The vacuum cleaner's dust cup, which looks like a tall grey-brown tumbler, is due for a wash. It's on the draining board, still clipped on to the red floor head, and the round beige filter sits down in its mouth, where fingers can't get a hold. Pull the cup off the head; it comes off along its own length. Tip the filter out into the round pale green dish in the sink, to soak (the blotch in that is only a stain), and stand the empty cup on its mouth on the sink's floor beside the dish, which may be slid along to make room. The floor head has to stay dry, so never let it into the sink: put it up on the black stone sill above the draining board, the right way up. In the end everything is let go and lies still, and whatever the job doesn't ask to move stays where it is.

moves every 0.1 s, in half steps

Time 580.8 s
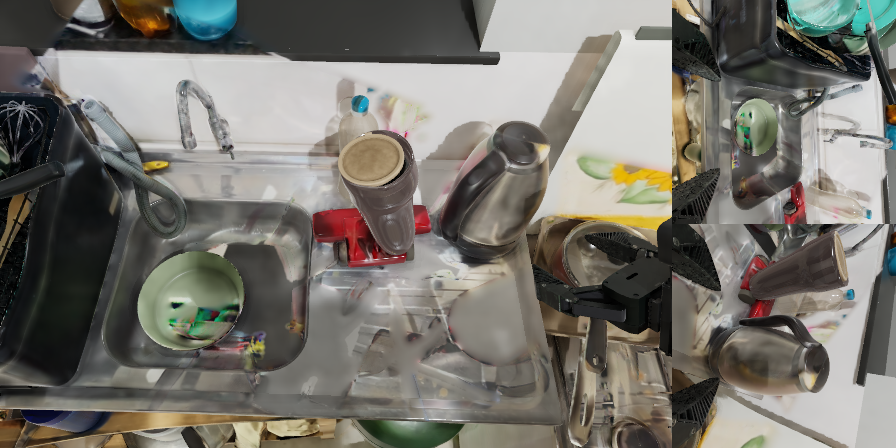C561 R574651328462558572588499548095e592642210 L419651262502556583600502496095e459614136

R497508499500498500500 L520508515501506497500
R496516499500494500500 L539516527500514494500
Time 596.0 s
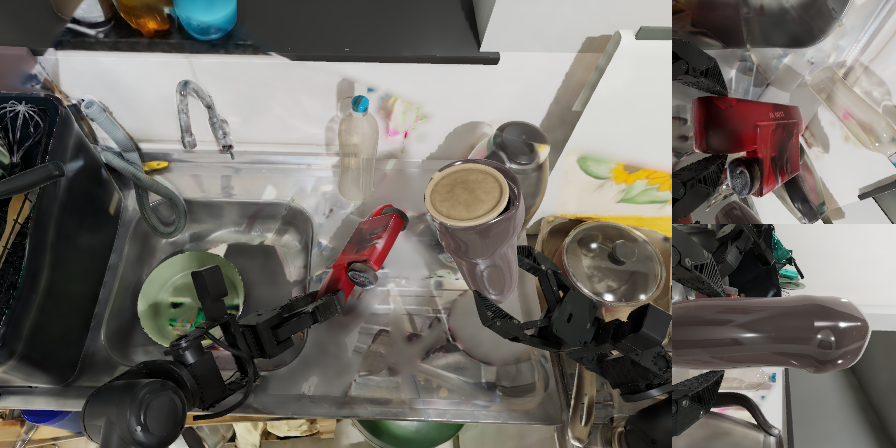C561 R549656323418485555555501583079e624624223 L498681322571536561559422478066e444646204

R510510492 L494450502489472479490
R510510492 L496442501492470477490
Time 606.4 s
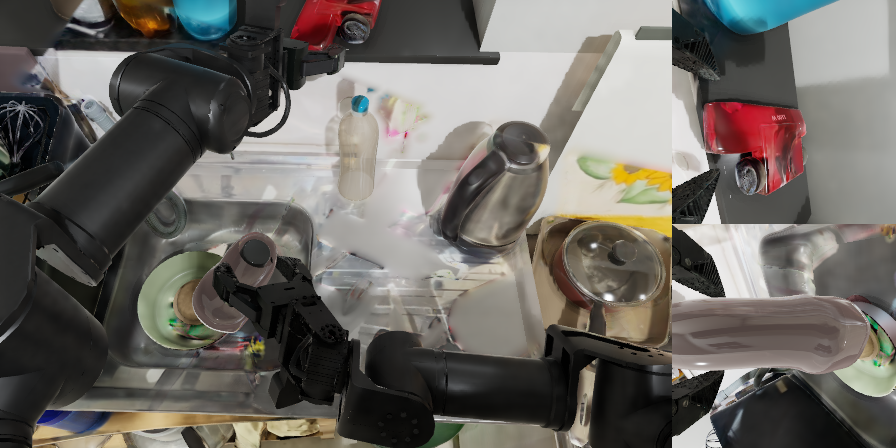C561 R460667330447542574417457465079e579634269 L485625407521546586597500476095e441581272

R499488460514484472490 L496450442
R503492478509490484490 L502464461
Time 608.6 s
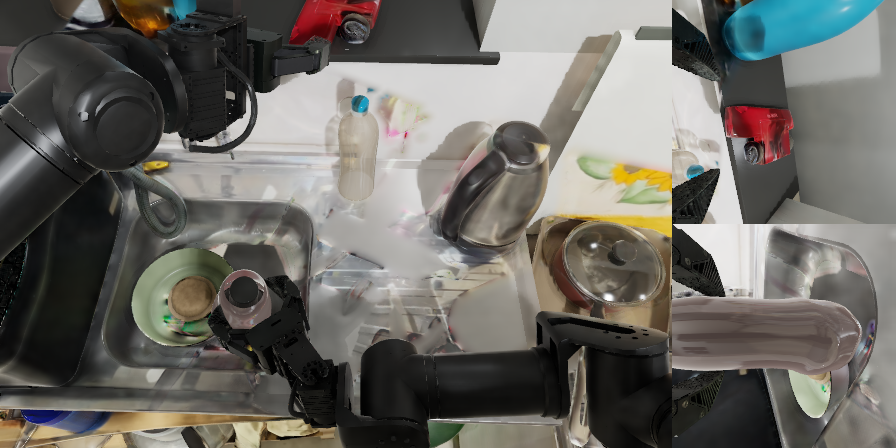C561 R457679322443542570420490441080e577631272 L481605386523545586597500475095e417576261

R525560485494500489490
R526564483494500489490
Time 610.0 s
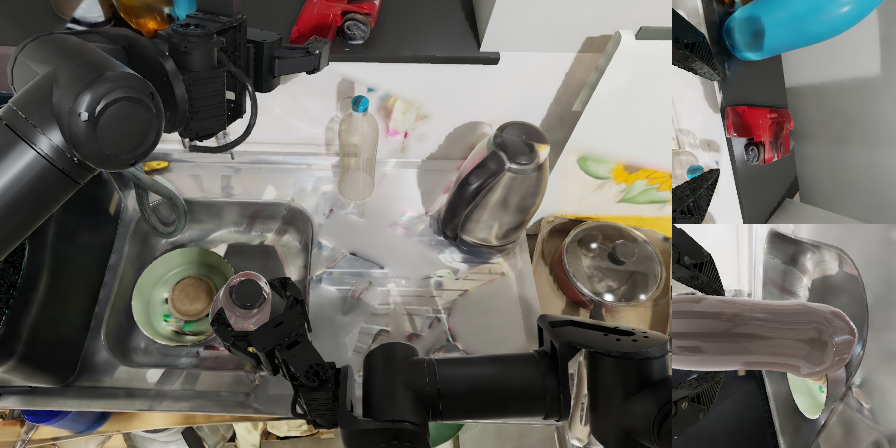C561 R457680322443542570420490441080e578632272 L481605386523545586597500475095e417576261

hold
R500482500499500496490
R499466498496500493490
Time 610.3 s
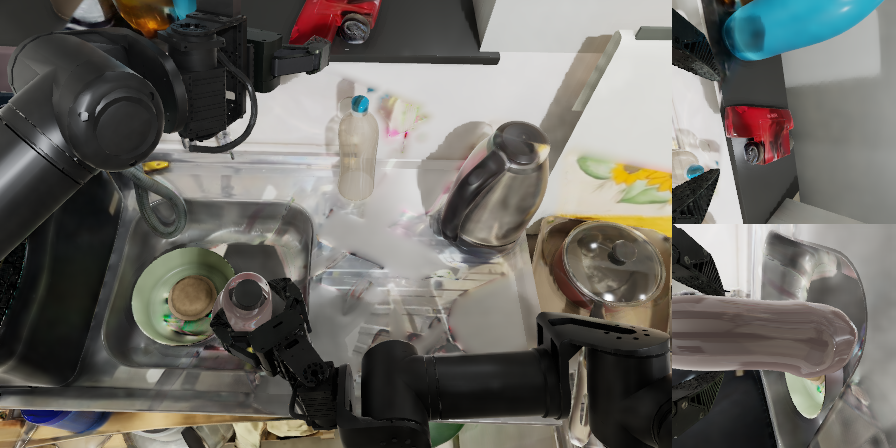C561 R457679321444545570420491441080e578631273 L481605386523545586597500475095e417576261

R503456497495500491490
R513462496496500489490
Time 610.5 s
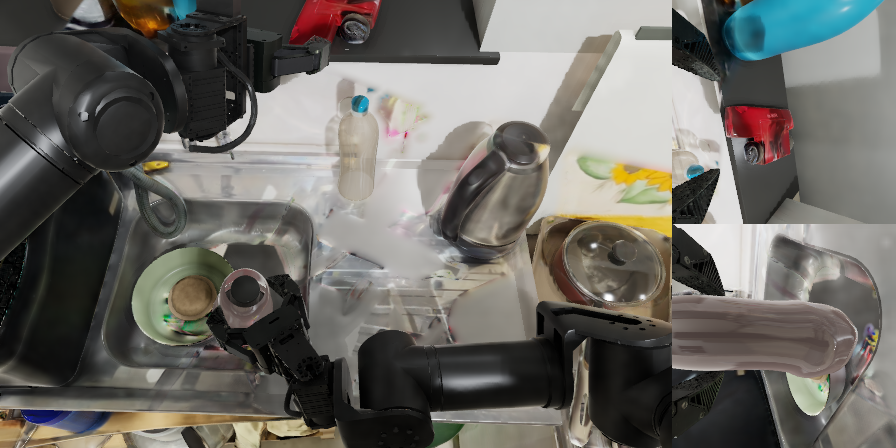C561 R458675320446548569419493442080e578629275 L481605386523545586597500475095e417576261

R516476492496498489490
R515488493497498491490
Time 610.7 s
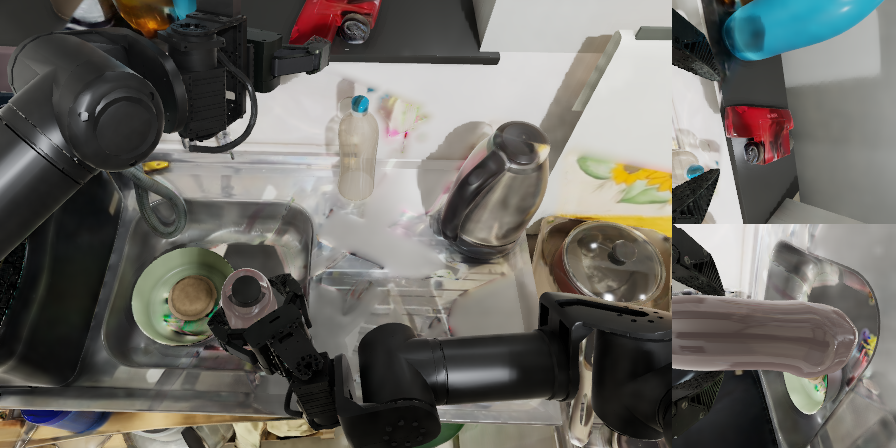C561 R459673319447551568419495441080e578627277 L481605386523545586597500475095e417576261

R511494496498500494490
R511496496498500494490
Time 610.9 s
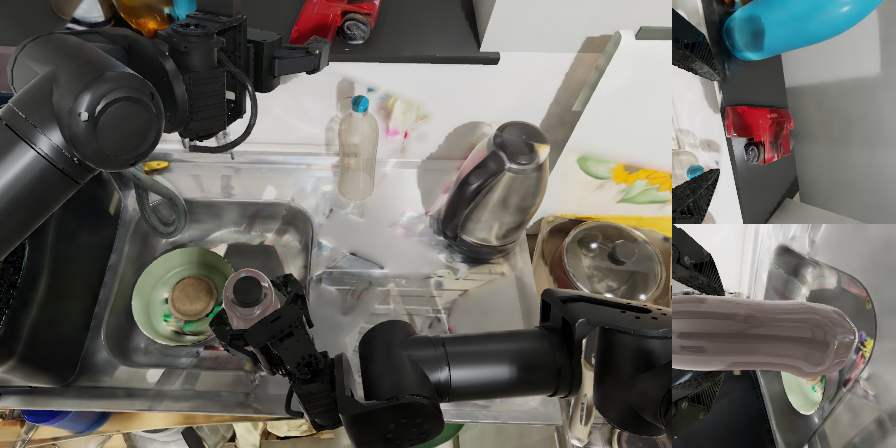C561 R460673319448552567419496441080e579627277 L481605386523545586597500475095e417576261

R511496496498500494490
R509494497498500494490
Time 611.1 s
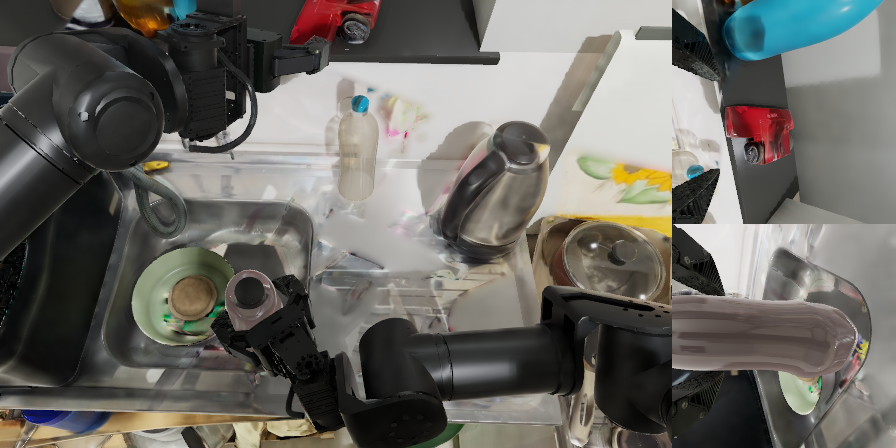C561 R461673318449554567420497441080e579626278 L481605386523545586597500475095e417576261

R511496496498500494490
R508498499
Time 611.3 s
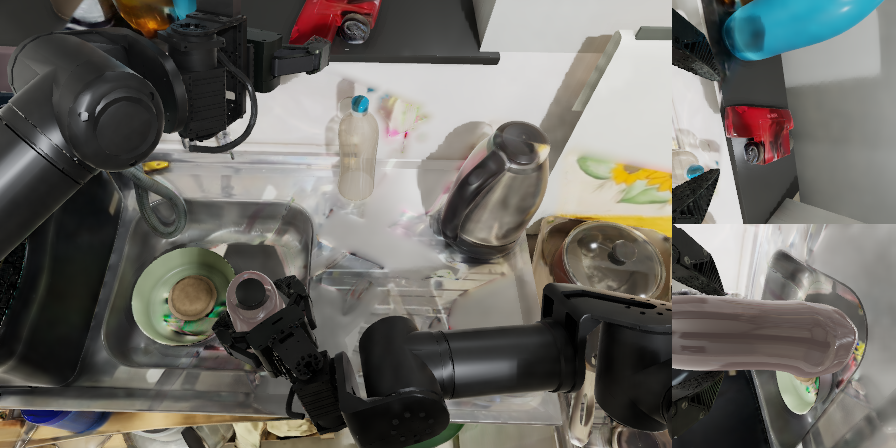C561 R462672317450556566420498441080e579626278 L481605386523545586597500475095e417576261

R505500503
hold
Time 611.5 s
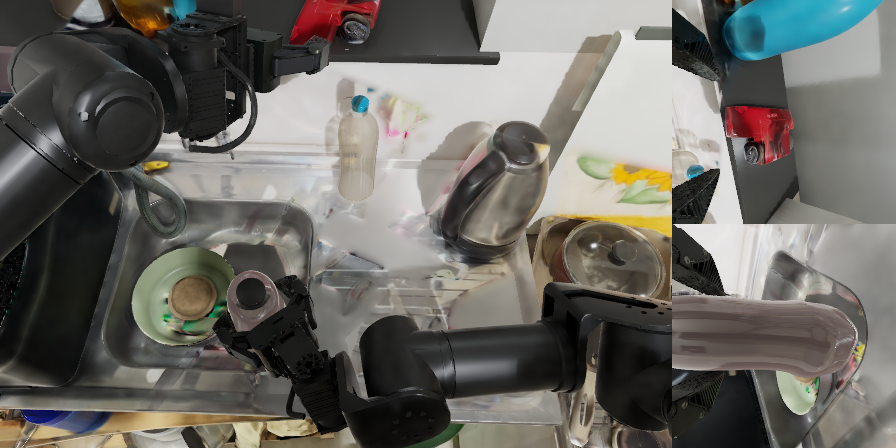C561 R462672317450556566420498441080e579626279 L481605386523545586597500475095e417576261

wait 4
R498506501
R499510503497500499490
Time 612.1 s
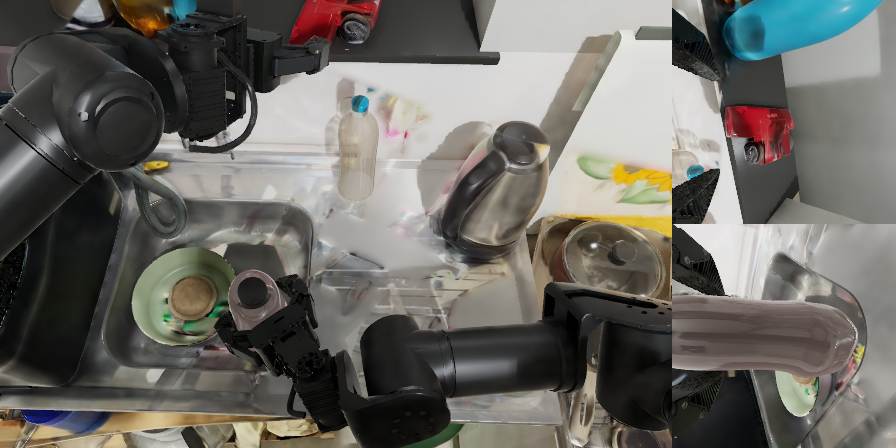C561 R463673318450556566419498441080e579626279 L481605386523545586597500475095e417576261

R496512501
R496510501497500499490
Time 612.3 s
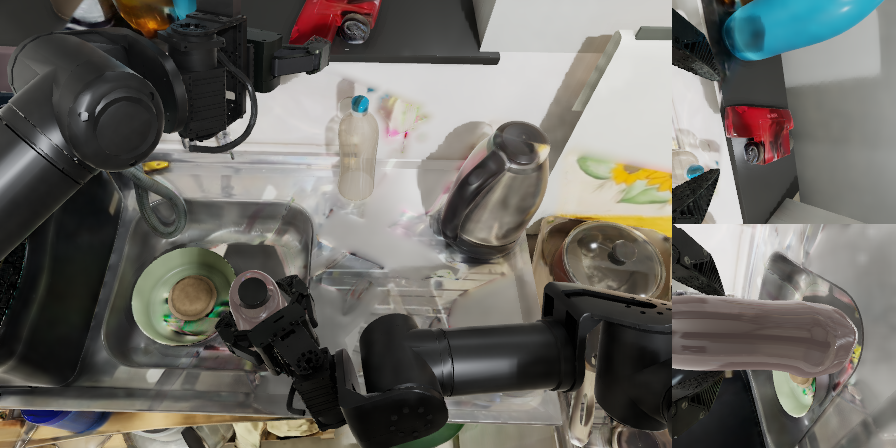C561 R463674318451557566419498441080e579626279 L481605386523545586597500475095e417576261

R496510501
R496512499497500499490
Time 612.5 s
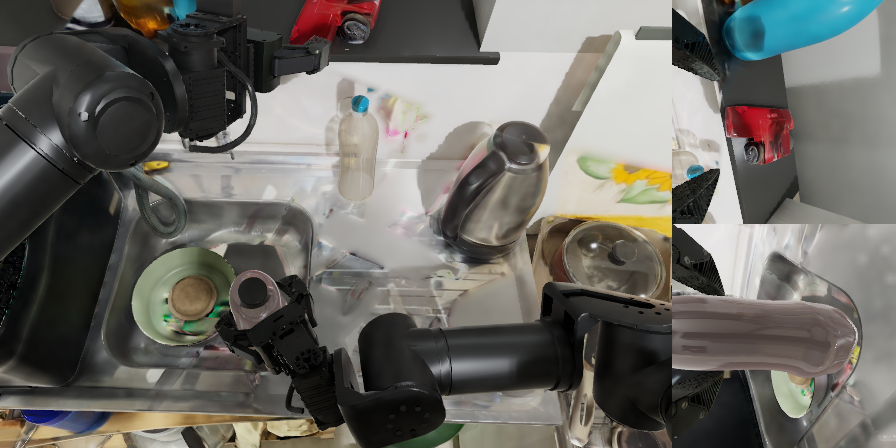C561 R462675318451558565419498441080e579626278 L481605386523545586597500475095e417576261

R496510499
R495512497
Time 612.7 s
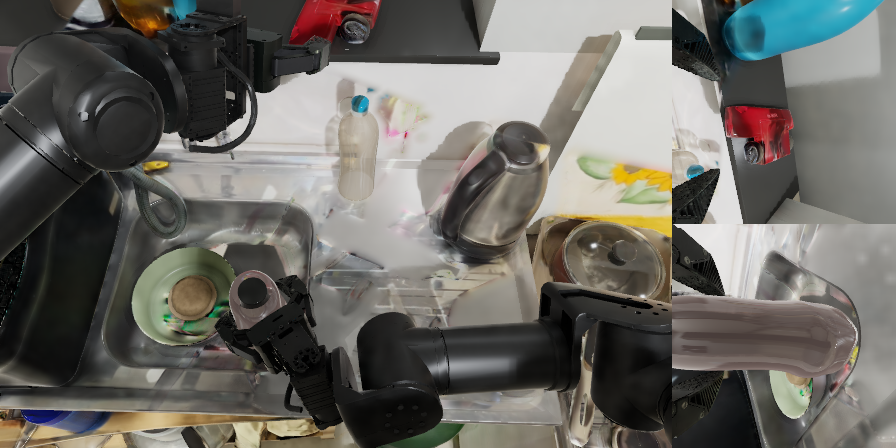C561 R462676319451558565419498441080e578626278 L481605386523545586597500475095e417576261

R497512499
R499514496
